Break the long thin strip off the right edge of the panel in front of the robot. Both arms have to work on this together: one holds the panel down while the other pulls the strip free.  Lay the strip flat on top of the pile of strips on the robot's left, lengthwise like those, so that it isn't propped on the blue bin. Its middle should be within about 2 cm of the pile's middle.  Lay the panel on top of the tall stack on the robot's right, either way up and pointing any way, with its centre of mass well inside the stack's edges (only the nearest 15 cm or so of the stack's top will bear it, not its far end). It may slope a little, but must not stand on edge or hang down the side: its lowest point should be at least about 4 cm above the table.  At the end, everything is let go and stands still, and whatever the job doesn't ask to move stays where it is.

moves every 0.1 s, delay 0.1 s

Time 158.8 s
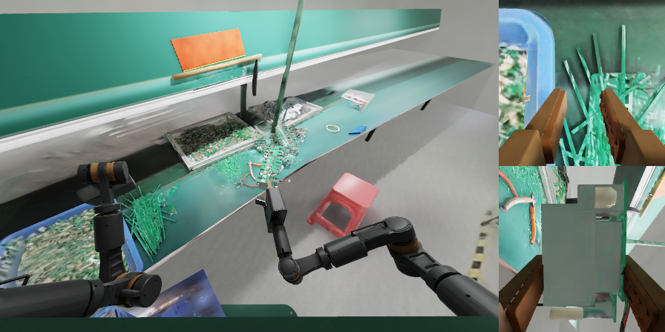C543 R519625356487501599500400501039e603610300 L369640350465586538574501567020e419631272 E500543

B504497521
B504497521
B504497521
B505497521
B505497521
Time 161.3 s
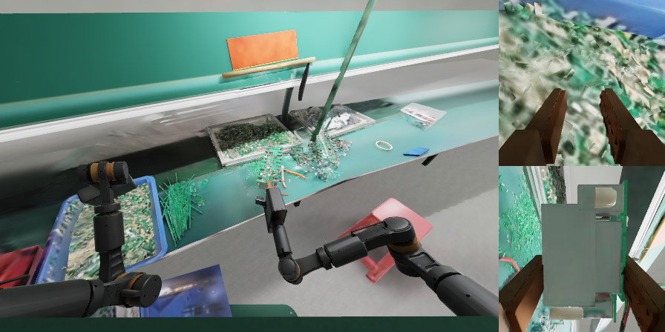C544 R515628359488501599500400501039e599613301 L366643355465586538575501566020e415635276 E500543

B503498509
hold
hold
hold
hold
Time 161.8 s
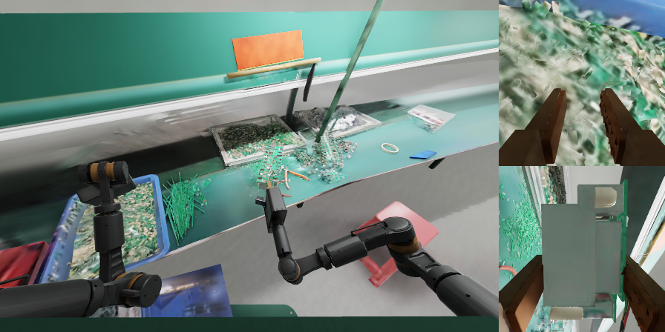C544 R516628358489501599500400501039e600613301 L367643356465586539576501565020e415635276 E500543

hold
R502500506501501500490e499500500
R508498520501504499490e501500500
R518496538502508500490e503500500
R530495554503511500490e505499500
R543494565503513499490e507499500
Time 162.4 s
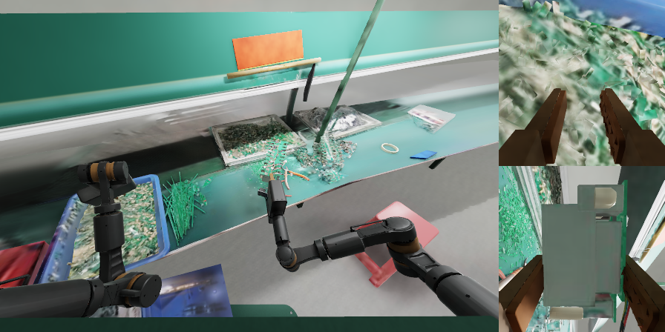C544 R525626377501497600500400497039e601613301 L367643356465586539576501565020e415635276 E500543

R556494570502516500490e508499500
R569496570501517501490e508499500
R578499565500517500490e509500500
R582502556498517500490e508500499
R580505546498516501490e506500499
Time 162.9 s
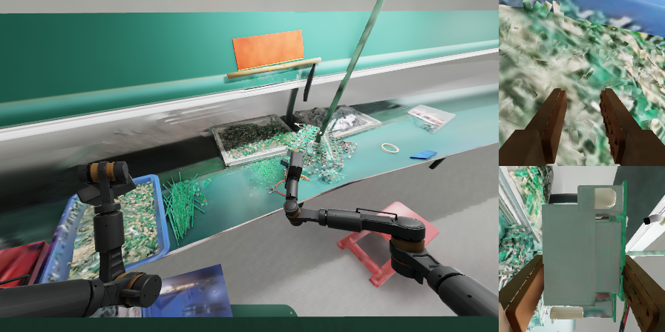C544 R560625409529497596499400497039e604613301 L367643356465586539576501565020e415635276 E500543

R571507534498513501490e505500499
R556507522498510501490e505500499
R534505511499506501490e503500500
R513502504e501500500
R502500501
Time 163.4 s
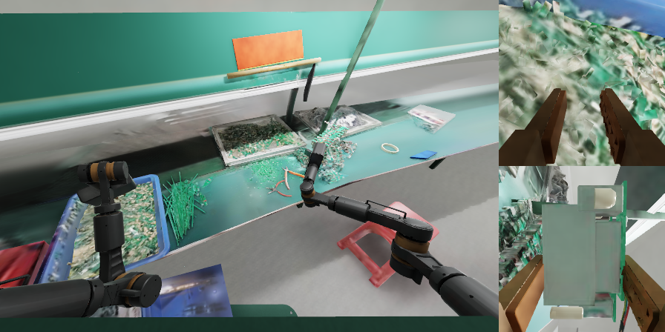C544 R586628420544500590500400500039e607613300 L367643356465586539576501565020e415635276 E500543

hold
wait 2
R500504501498500501490
R500508503497500503490
R500507503497500503490
R500506503498500502490
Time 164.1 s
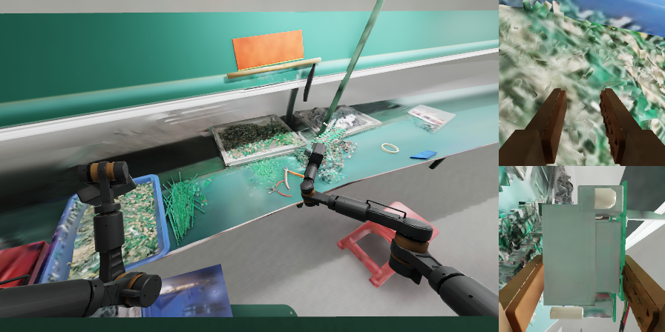C544 R585631421543505590504400504039e606613300 L367643356465586539576501565020e415635276 E500543

R500504502
R500504501499500501490
R500506501
R500506500499500501490
R500505500e501496503
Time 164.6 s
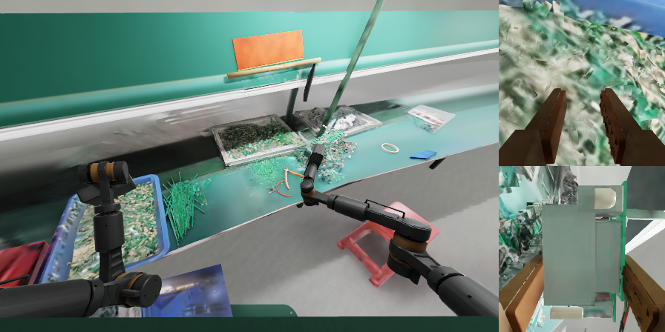C544 R586633422544507590506400505039e606613301 L367643356465586539576501565020e415635276 E500543

R500504501e501496503
R499502501499500500490
R500503501
R500502501
R500502500
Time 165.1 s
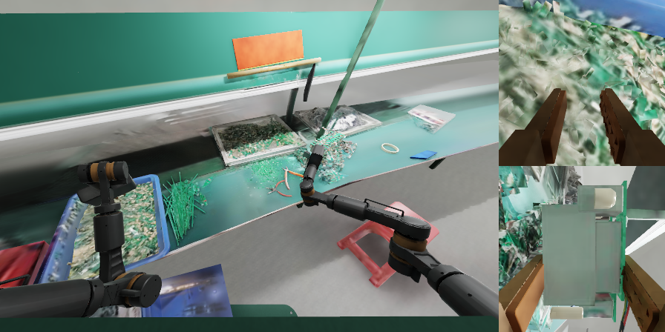C544 R586635422544509590507400506039e605612301 L367643356465586539576501565020e415635276 E500543

R499503500
R500503500
R500503500
R499504500
R499503500
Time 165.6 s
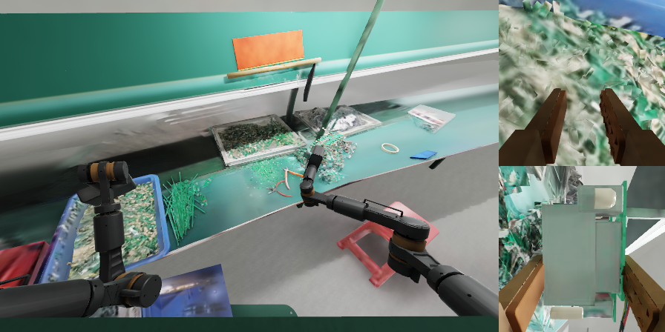C544 R586636422544509589507400506039e605612301 L367643356465586539576501565020e415635276 E500543

R500502500
R500502500
R500503500
R500503500
R499502500
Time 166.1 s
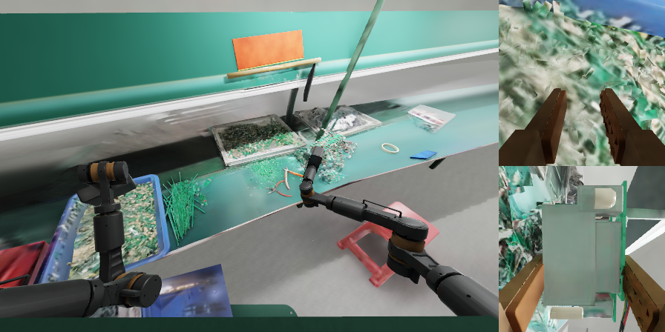C544 R586637422544508590506400506039e604612301 L367643356465586539576501565020e415635276 E500543

R500501499500500501533
R500501499500500501533
R500501500500500500528
R499501500500500500517
R500501500500500500505
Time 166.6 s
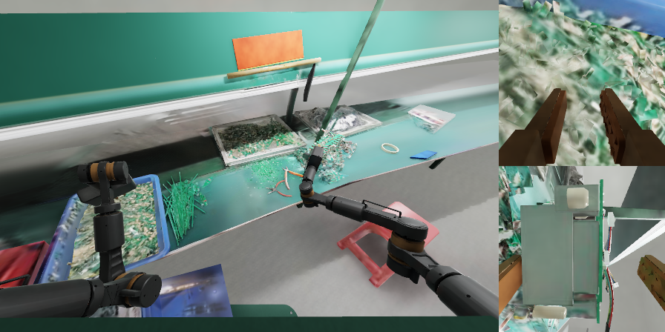C544 R586637422544508590507400506072e604612301 L367643356465586539576501565020e415635276 E500543

hold
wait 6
R497499496e503500500
R490497485e507499500
R484497474501500500500e511499500
R484499467e512499500
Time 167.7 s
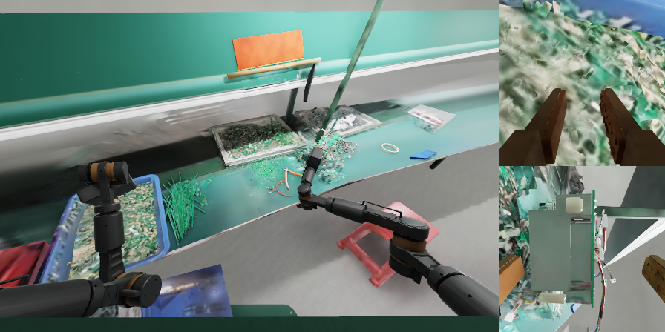C544 R581636414544507590506400505072e606612301 L367643356465586539576501565020e415635276 E500543

R486502467e512499499
R490503478499499500500e508499499
R496502492e503500500
hold
hold
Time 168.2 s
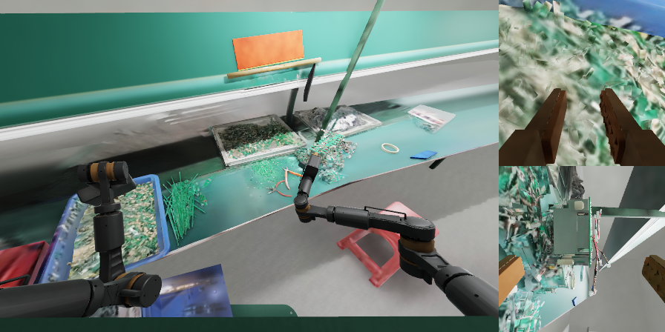C544 R577637406543508590507400506072e609612301 L367643356465586539576501565020e415635276 E500543

hold
hold
hold
hold
hold
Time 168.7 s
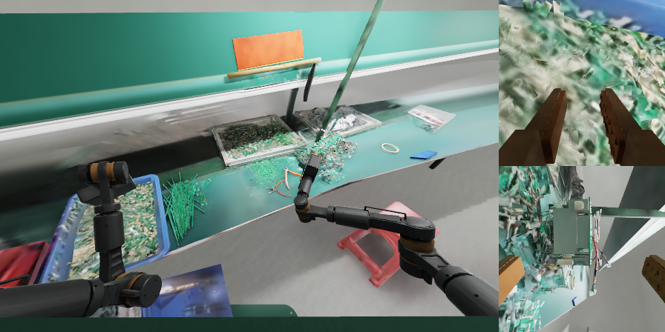C544 R577637406543508590507400506072e609612301 L367643356465586539576501565020e415635276 E500543

hold
hold
hold
hold
hold
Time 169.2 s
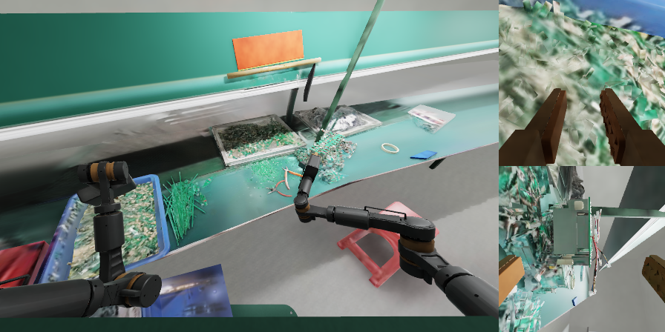C544 R577637406543508590507400506072e609612301 L367643356465586539576501565020e415635276 E500543

hold
hold
hold
hold
hold
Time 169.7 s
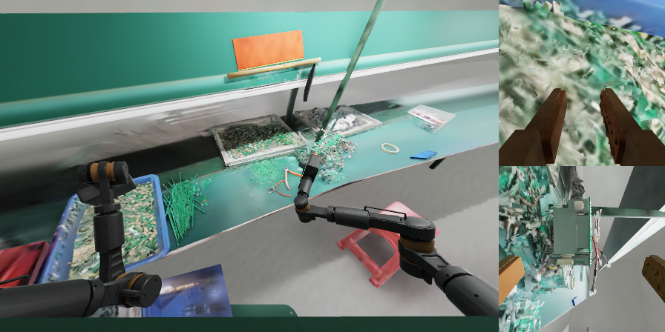C544 R577637406543508590507400506072e609612301 L367643356465586539576501565020e415635276 E500543

done
